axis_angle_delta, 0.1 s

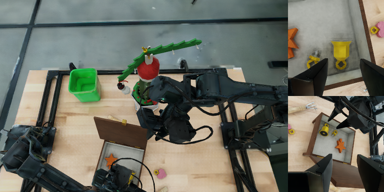R -47 -47 293, -46 50 -73, 1 83 56, 31. L -177 51 121, 29 -26 -92, -43 -90 12, 38. Camera -149 -7 843, 40 -2 -91, -3 -100 1

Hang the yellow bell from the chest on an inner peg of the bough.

right position: 0.0 0.0 0.0; rotation: -0.54 -0.53 -0.65 0.1; gripper: 3.1
left position: 0.1 -0.2 -0.6; rotation: -0.84 0.53 0.07 0.5; gripper: 3.9
